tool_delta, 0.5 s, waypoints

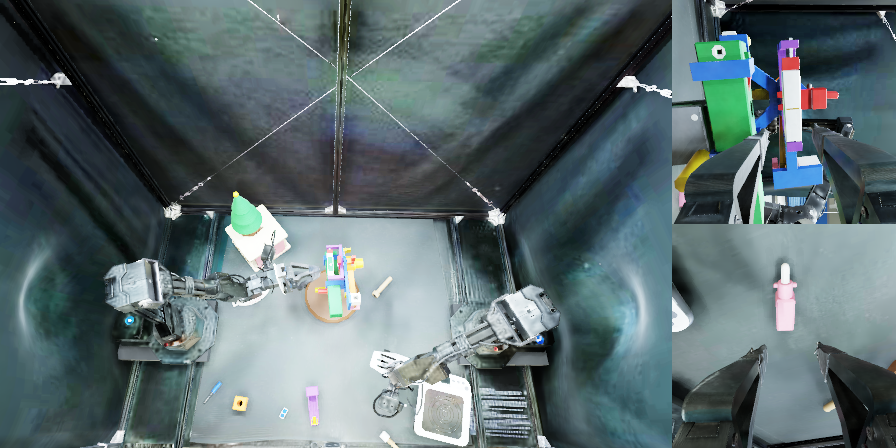R 200 1185 127, 7 97 22, -94 -1 34, 37. L -33 1033 349, 95 -5 30, -6 -100 3, 32. Camera 1256, 2 90 44, 100 -2 0

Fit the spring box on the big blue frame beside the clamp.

R495497518501500500499 L500500500500500500501
